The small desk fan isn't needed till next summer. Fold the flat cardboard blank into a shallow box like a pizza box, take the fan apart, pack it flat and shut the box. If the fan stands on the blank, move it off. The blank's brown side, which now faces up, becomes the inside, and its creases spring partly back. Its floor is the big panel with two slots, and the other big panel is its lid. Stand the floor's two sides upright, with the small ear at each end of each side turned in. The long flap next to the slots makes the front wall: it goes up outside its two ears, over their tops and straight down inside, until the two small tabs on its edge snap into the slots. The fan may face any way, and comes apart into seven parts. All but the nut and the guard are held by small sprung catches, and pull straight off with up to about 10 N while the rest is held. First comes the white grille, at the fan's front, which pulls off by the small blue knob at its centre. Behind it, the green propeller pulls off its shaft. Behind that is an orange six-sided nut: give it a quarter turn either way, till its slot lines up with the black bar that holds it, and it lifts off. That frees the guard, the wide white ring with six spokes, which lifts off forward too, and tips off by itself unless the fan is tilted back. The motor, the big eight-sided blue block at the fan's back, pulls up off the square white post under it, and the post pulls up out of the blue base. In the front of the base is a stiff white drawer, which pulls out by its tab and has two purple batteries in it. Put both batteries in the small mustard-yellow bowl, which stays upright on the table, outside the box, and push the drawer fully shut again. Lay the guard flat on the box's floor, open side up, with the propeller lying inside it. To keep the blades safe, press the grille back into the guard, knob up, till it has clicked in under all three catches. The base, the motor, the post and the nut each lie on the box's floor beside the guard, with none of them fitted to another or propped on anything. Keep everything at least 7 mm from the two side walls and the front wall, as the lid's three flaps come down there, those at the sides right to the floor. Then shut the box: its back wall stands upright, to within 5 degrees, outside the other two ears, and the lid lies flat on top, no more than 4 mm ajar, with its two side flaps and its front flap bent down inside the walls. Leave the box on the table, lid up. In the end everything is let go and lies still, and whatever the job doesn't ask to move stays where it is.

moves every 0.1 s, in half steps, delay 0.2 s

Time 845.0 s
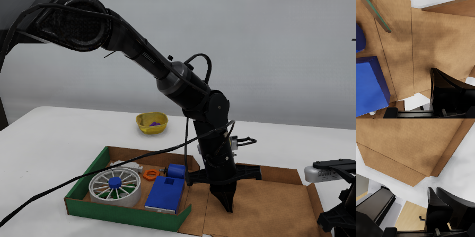C527 R568602331492600502595507529014 L527607361526596492594473481000

R485490527539426472506 L476540490498502509500
R475484527542426475509 L476540490498502509500
R467478527543428479506 L476540490498502509500
R450472526544426487508 L476540490498502509500
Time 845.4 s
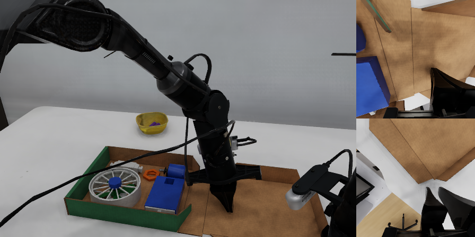C527 R564603331502598518574486566025 L527607361526596492594473481000

R437466522544424494506 L476540490498502509500
R419460514545424503508 L476540490498502509500
R409456506545424510506 L476540490498502509500
R433464511533448510500 L476540490498502509500
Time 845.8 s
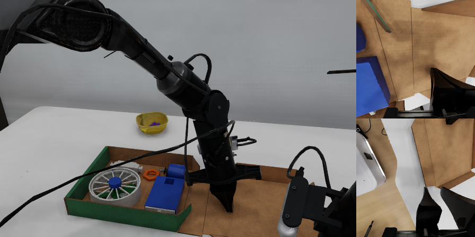C527 R556600329497593536540468586035 L527607361526596492594473481000

R461474518522474508500 L476540490498502509500
R482484524515492505500 L476540490498502509500
R490488522511498504500 L476540490498502509500
R492488522511498504500 L476540490498502509500
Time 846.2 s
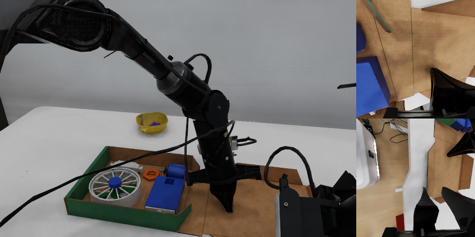C527 R547597328483588544517459590039 L527607361526596492594473481000

R492490522509498502500 L476540490498502509500
R494490520509498502500 L476540490498502509500
R495494515507500503500 L476540490498502509500
R496496511 L476540490498502509500
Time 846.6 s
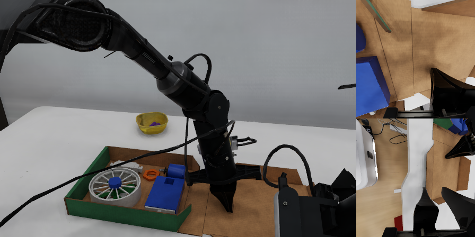C527 R546596328482587545516457589039 L527607361526596492594473481000

R500498508 L476540490498502509500
L476540490498502509500
L476540490498502509500
L476540490496502509500
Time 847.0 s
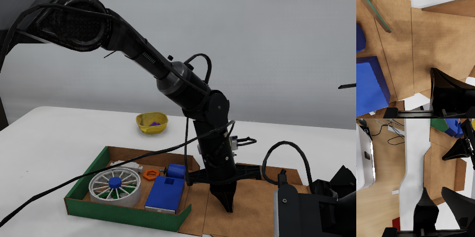C527 R546595330481586548516455588039 L527607361526596492594473481000

R501518504 L476540490498502509500
R502536508 L476540490498502509500
R500546512 L476540490498502509500
R497548517504500499500 L476540490498502509500
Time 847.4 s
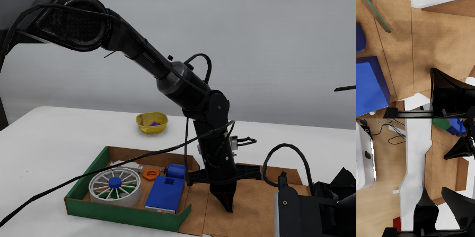C527 R546597329482587546516456588039 L527607361526596492594473481000

R497532515 L476540490498502509500
R498514511 L476540490498502509500
R503502518 L476540490498502509500
R507500527504502497500 L476540490498502509500
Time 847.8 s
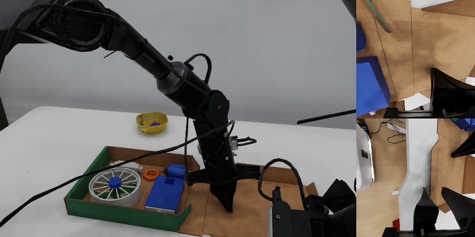C527 R546604332481586547517455588039 L527607361526596492594473481000

R508498533 L476540490498502509500
R506492531501502496500 L476540490498502509500
R505486527 L476540490498502509500
R506478529501502496500 L476540490496502509500
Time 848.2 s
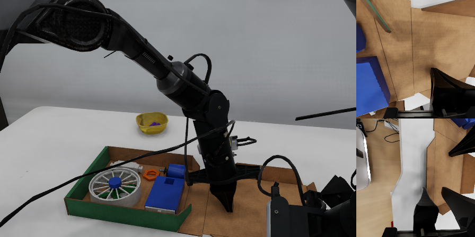C527 R547604335483586548517454587040 L527607361526596492594473481000

R507476535497504494500 L475540489496502509500
R506474540493504495500 L475540489496502511500
R506480542480508492500 L475540489496502511500
R506486544469510490500 L475540489496502509500
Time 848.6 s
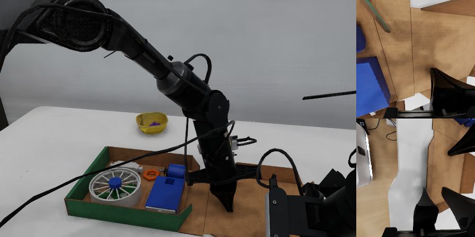C527 R548603337485588544515458589040 L528607362527596493594472481000

R506494540455508490493 L475540489496502509500
R507498535448508494493 L475540489498502509500
R508500533447506500493 L475540489496502511500
R505504534448502506500 L473540487496502511500
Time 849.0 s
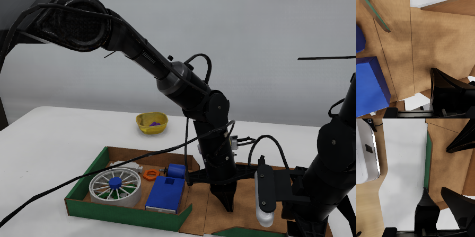C527 R549602343492596527516475595036 L528607362527596493594472481000

R501502524467502508500 L473536487496502511500
R500498518485502505500 L475536489496502509500
R499496515 L475536489496502509500
R499496515 L475536489496502509500
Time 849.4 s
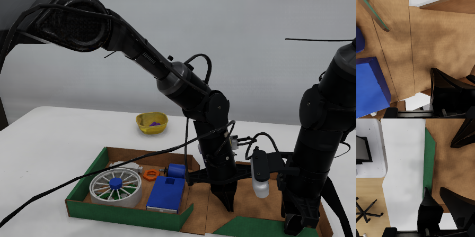C527 R550603346492600500517501599031 L528607362527596493594472481000

R499496515 L475538489496502509500
R499496515 L475538489496502511500
R499496515 L475536489496502511500
R499496515 L475536489496502509500
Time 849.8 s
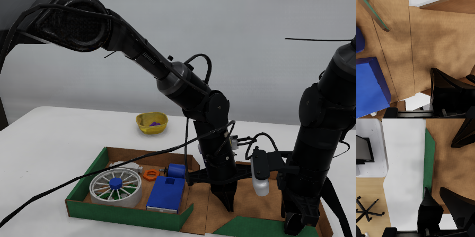C527 R550603346491600498517503598031 L528607362527596493594472481000

R498496511 L475536489496502509500
R497498507 L475536489496502509500
R497498505 L475536489496502509500
R496498503 L475538489496502509500
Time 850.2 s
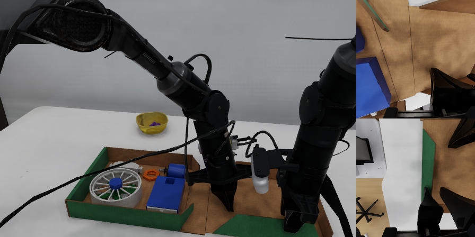C527 R550603347491600499518502598031 L528607362527596493594472481000

R498500502 L475538489496502511500
R498500502 L475536489496502511500
R498500502 L475536487496502509500
L475536489496500509500
L475536489496500509500
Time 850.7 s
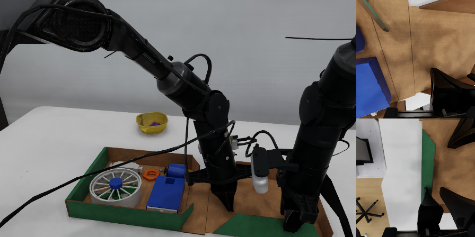C527 R550603348491600500518502598031 L528607362527596493594472481000

L475538487496502511500
R497490482 L475538487496502511500
R495480462 L475538487496502511500
R508472449 L475538489496502509500
R524474434494502499500 L475538489496502509500
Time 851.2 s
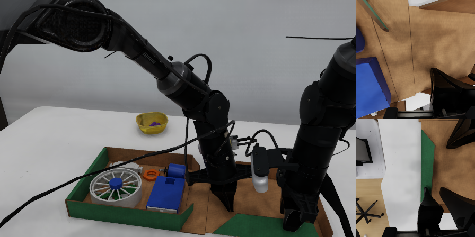C527 R550602348491600502518500598031 L528607362527596493594472481000

R553474428490500500500 L482528491497500507500
R575472426487500498500 L488518492499500504500
R569482436495488487500 L493510495
R551496439503478475500 L497502496498502502500
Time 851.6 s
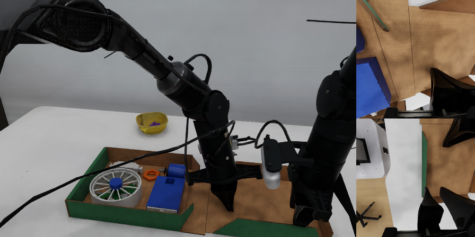C527 R554595345491599508519494598031 L528607362527596493594472481000

R552510443524480475487 L497466496
R561516449544486483487 L498428498
R559516458541504502486 L502418508507518496514
R536512464527508511492 L511428514511516494507
